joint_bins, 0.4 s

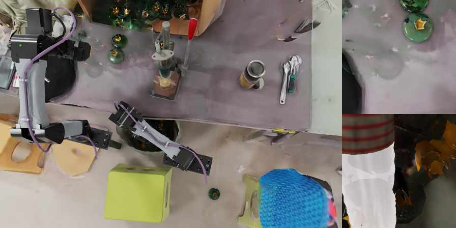R joints 70 171 63 13 14 -1, 123 -14 124, 21 -16 -97, 92 -30 25, 93. L joints 13 78 97 -82 7 12, 282 270 746, 46 -2 -89, -3 -100 1, 93. Camera -29 -164 1573, 19 5 -98, 24 -97 0

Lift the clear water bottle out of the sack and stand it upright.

138 152 153 124 140 141 255 128 128 128 128 128 128 255
